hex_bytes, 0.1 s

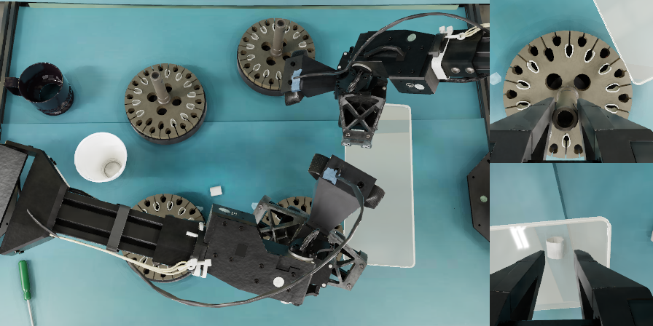R 200 761 300, 16 99 -2, 16 -1 99, 20. L 99 684 100, 21 91 37, 86 1 -51, 15. Camera 797, 1 96 28, 100 -1 0

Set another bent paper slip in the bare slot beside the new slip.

8067FD817800800800AC4800800800800800800FFF
